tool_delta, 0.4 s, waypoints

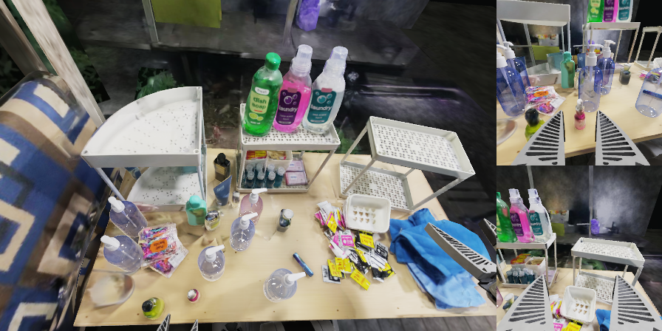R 490 421 165, -8 36 93, 100 -2 9, 119. L -94 649 -7, 16 40 90, 99 -1 -17, 57. Camera 753, 8 82 57, 100 -10 0

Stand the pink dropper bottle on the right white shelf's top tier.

L489500511498500503501
